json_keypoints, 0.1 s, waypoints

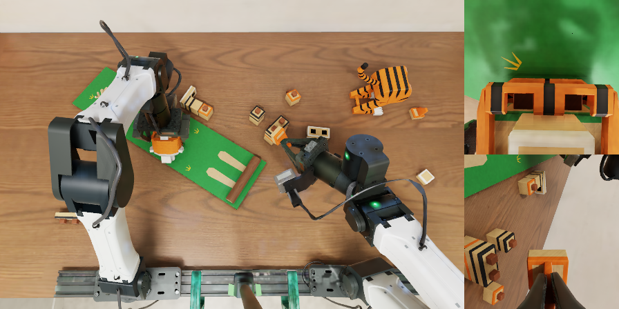R 296 -92 184, 64 64 -42, 26 33 91, 5. L 362 205 60, -18 1 -98, 0 -100 -1, 91. Camera 65 33 784, 33 -1 -95, -1 -100 0
{"right": {"points": [218.5, -169.1, 234.2, 292.3, -96.5, 172.3, 298.9, -88.0, 195.4]}, "left": {"points": [383.7, 203.9, 178.3, 361.6, 149.5, 59.9, 362.1, 260.7, 60.9]}}

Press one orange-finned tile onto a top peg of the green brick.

{"right": {"points": [218.4, -169.1, 233.9, 293.0, -95.6, 174.5, 298.2, -89.0, 192.6]}, "left": {"points": [376.2, 202.8, 181.0, 355.5, 147.5, 62.3, 356.1, 259.8, 63.1]}}
